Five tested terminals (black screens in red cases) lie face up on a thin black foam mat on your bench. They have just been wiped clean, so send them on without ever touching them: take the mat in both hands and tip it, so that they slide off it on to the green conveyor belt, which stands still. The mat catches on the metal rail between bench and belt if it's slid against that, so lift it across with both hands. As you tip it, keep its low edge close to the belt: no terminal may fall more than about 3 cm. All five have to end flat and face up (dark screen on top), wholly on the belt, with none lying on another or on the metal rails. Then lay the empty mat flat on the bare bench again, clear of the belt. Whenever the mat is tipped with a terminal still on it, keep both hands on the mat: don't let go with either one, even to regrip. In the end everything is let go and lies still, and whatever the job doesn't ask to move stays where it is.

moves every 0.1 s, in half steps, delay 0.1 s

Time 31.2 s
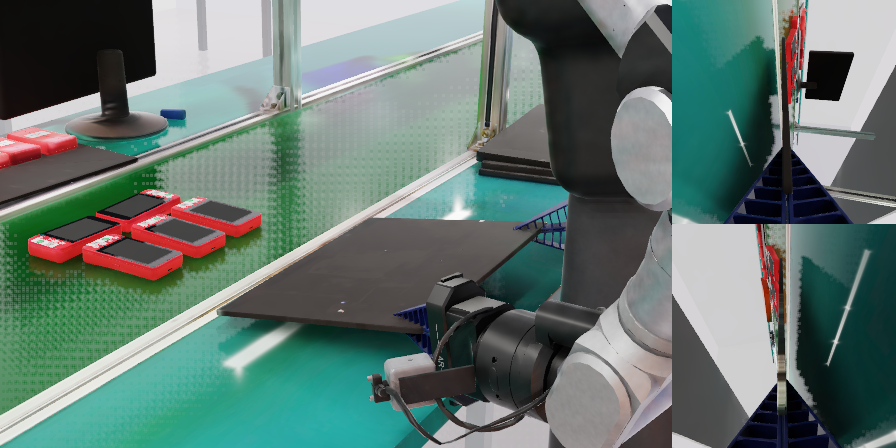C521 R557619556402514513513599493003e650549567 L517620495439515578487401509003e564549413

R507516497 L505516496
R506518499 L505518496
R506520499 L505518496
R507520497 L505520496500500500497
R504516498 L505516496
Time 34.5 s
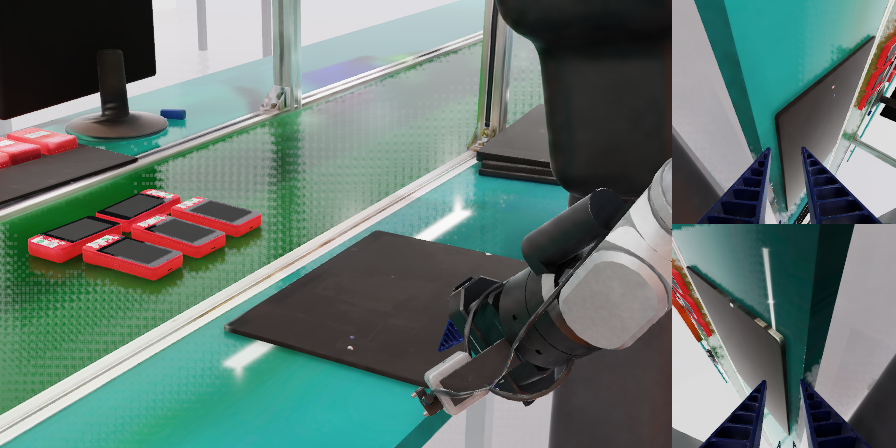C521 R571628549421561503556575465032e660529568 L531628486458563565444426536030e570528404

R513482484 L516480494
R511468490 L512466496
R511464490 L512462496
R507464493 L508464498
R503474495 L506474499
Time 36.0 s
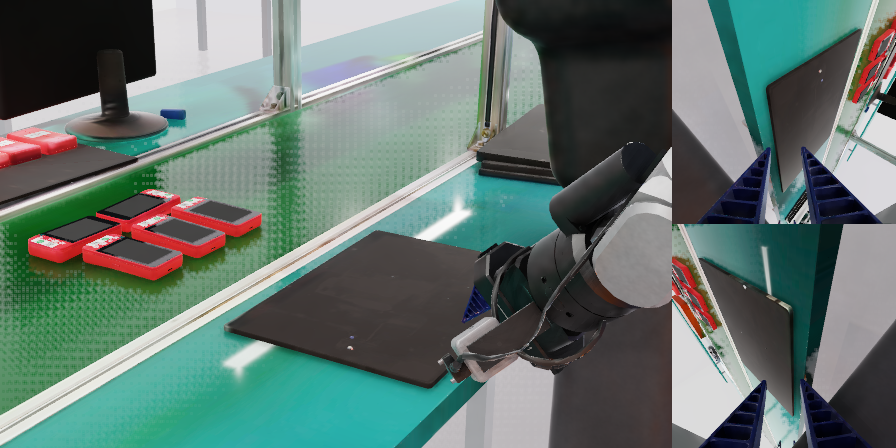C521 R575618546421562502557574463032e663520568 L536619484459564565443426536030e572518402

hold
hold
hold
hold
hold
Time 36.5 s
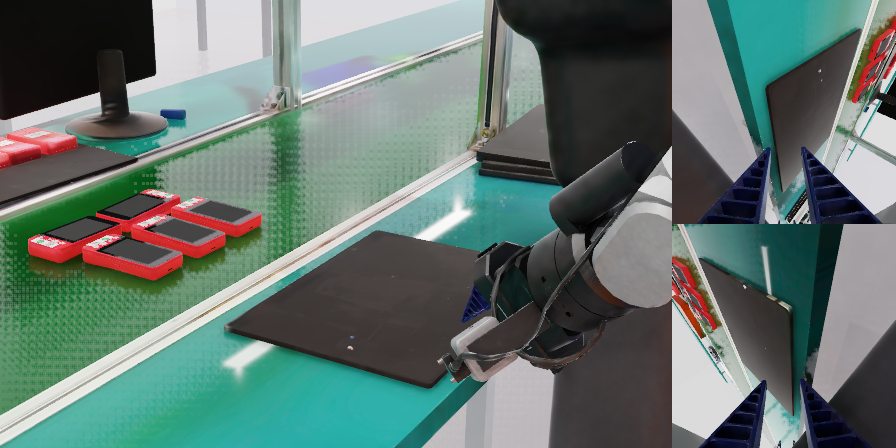C521 R575618546421562502557574464032e663520568 L536619484459564565443426536030e572518402

done
